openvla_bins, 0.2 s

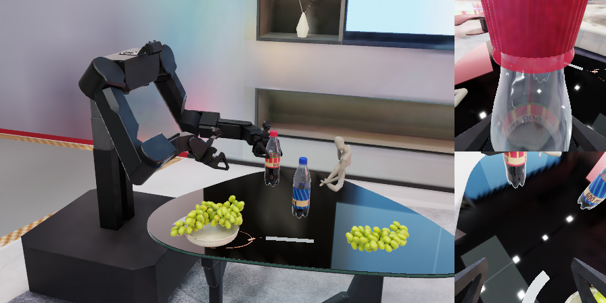R -30 50 1935, 65 51 56, 55 20 -81, 94. L 194 14 2111, 47 50 -73, -88 15 -46, 60. Camera 893, 0 -94 -34

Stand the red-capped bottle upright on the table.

144 118 165 159 124 94 241 97 123 146 128 154 138 126
